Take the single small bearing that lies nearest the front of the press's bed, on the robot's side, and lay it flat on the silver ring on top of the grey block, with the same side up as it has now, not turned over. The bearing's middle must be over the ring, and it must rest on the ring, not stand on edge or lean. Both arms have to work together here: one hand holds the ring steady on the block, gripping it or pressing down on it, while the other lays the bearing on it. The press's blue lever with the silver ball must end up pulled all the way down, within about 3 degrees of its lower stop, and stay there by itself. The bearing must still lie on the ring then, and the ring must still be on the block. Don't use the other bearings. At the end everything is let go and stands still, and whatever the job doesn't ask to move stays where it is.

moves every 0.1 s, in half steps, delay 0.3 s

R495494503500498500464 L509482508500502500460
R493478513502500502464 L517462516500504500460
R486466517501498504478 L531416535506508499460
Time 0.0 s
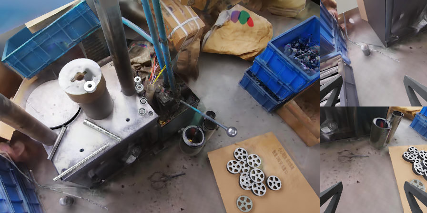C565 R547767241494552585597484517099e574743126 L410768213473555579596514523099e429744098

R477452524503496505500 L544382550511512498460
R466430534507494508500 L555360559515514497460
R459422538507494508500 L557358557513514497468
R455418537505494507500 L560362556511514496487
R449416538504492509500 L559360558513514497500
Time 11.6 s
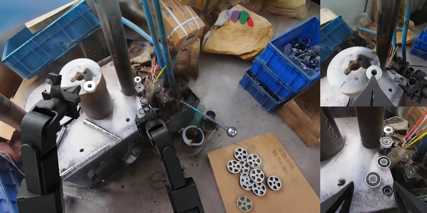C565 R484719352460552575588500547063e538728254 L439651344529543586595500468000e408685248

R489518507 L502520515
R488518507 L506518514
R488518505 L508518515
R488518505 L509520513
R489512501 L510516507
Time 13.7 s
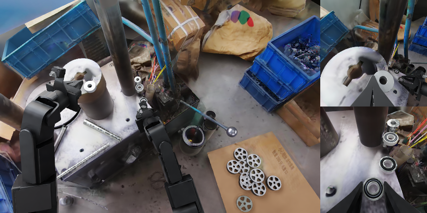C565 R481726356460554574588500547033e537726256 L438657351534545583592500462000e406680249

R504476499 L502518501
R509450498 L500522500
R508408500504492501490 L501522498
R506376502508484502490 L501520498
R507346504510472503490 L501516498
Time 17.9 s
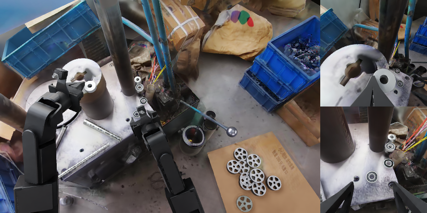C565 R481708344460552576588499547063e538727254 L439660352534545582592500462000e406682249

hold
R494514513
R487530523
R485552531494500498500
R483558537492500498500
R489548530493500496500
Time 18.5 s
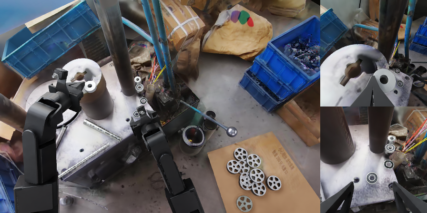C565 R481709345460550577588499547063e538728254 L439660352534545582592500462000e406682249

R491532524
R491512522
R492510521
R493512517
R495514517
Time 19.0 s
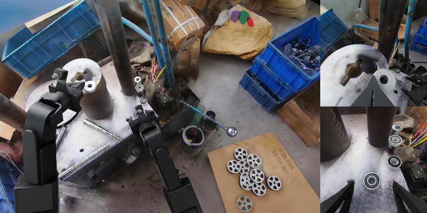C565 R478720350461554575589500546063e537727254 L439660352534545582592500462000e406682249

R494512515
R495512515
R494506513
R497500510
R498494508
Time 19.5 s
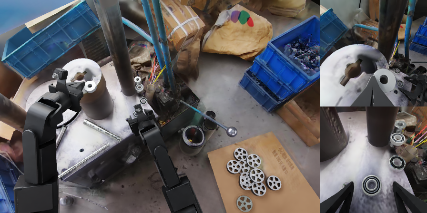C565 R477724352461554575589500547063e536727255 L439660352534545582592500462000e406682249

R498492508
R498492508
R498492508
R500494506
hold
hold
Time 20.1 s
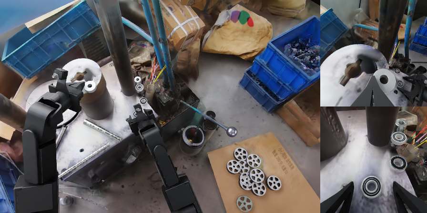C565 R476725353461554575589500547063e536726255 L439660352534545582592500462000e406682249

hold
hold
hold
R498506501
R495510503
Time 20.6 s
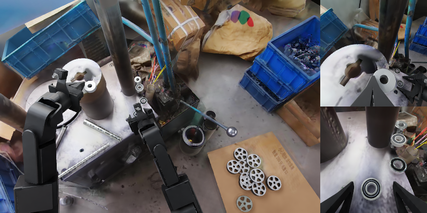C565 R476724353461554575588500547063e536726256 L439660352534545582592500462000e406682249

R496514501499498502500
R494514500
R496510499
R499510498
R497506497
R497506497
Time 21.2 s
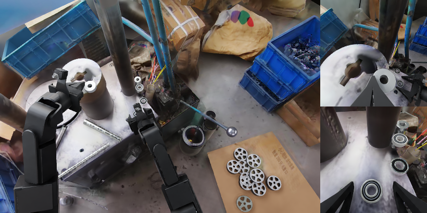C565 R476726354460553575588499547063e536726256 L439660352534545582592500462000e406682249

R497506497
R499506498
R499506498
R501506498
R501504498
hold
R500502500498500499460 L500502500
R500502500500500500460 L500504500
R500502500500500500471 L500506500
R501502498500500500487 L500506500
R500500500500500500487 L500506500
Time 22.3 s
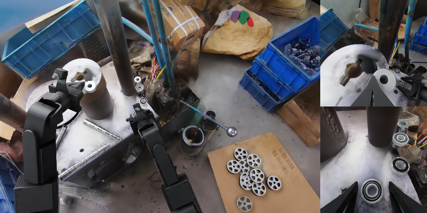C565 R475726354460553575588500547042e536726256 L439660352534545582592500462000e406682249

R500500500500500500487 L500506500
R502476499 L500506500
R507452498 L498506499
R509416498502494501490 L498506499
R507376504508486502490 L498506499
R505338510511474503490 L498506499
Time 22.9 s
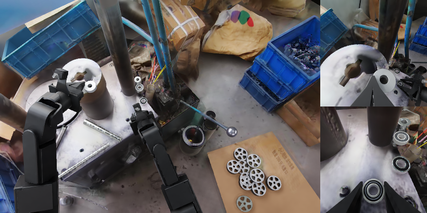C565 R476726353460555573588500548034e536725257 L439660352534545583592500462000e406682249

R511328514510466503490 L498506499
R512330516510464501490 L498506499
R506338514508462500490 L498506499
R501358511504460499490 L498506499
R500370513502462499490 L498506499
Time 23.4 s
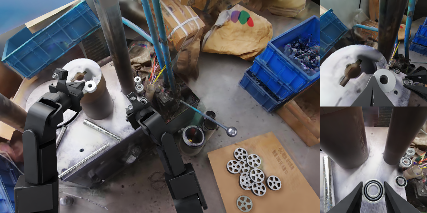C565 R471699350442556559573502569034e537714267 L439660352534545583592500462000e406682249

R484382510501468498490 L498504499
R469388507500472500490e500374548 L498504499e489498497
R444414498500474500490e492388535 L498504499e489496497
R440448499500480492490 L498504499
R441482501497488497490 L496504501
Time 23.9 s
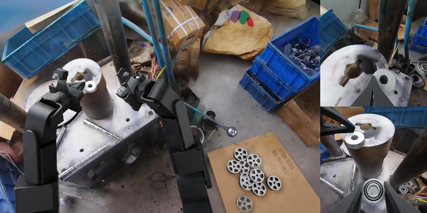C565 R465664349422553534541501591034e537689282 L439660352534544583592500462000e406682249

R435502501497492497490 L496504501
R451518504e482470503 L496504501
R471518512e497476503 L496504501
R495510511 L496504501
R507500511 L496504501
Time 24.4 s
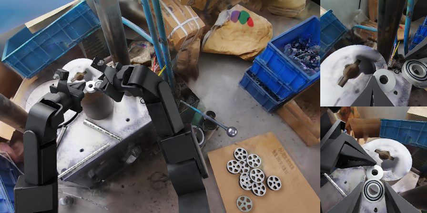C565 R450655347418553522527501596034e531672287 L440660352535544583592501461000e405682248

R508490507 L496504501
R508488507 L496504501
R508490507 L496504501
R507490506 L496504501
R507492504 L496504501
R507496504 L496504501
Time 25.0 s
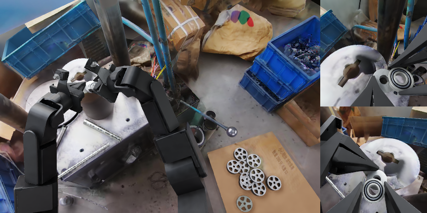C565 R446657348419555521526501597034e530669287 L440660352535544583592501461000e405682248

R507500504 L496504501
R505500504 L496504501
L496504501
L496504501
L496504501
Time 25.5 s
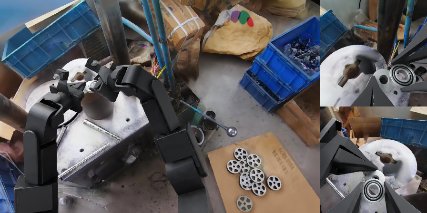C565 R447656348419554522527501596034e530668288 L440660352535544583592501461000e405682248

L496504501
L496504501
R489506507 L496504501
R481510515 L496504501
R478516512 L496504501
R474518503 L496504501
R475520494 L496504501
R479518494 L496504501
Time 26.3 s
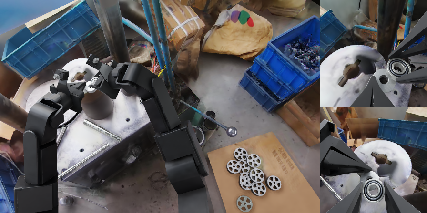C565 R447656352419554524528500596034e530666288 L440660352535544583592501461000e405682248

R485518494 L496504501
R486522492 L496504501
R486520492 L496504501
R486514490 L496504501
R488512490 L496504501
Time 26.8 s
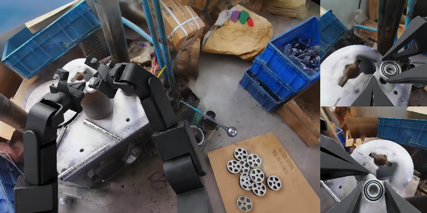C565 R445659353419554524529500596034e529665288 L440660352535544583592501461000e405682248

R488512490 L496504501
R488514490 L496504501
R488514490 L496504501
R488512490 L496504501
R490510493 L496504501
R495508496 L496504501
R498506499 L496504501
R500506500 L496504501
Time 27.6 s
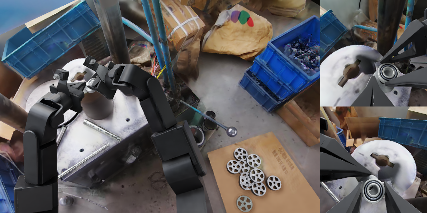C565 R444659352419554523528500596034e528666288 L440660352535544583592501461000e405682248

R500506500 L496504501
R500506500 L496504501
R500506500 L496504501
R500506500 L496504501
R500506500 L496504501
R500506500 L496504501
R500506500 L496504501
R500504500 L496504501
R500504500 L496504501
R500504500 L496504501
R500504500 L496504501
L496504501
L496504501
L496504501
R500504500500500500519 L496504501
R500504500500500500519 L496504501
R500502500500500500515 L496504501
R500496500 L496504501
R500494500 L498504501
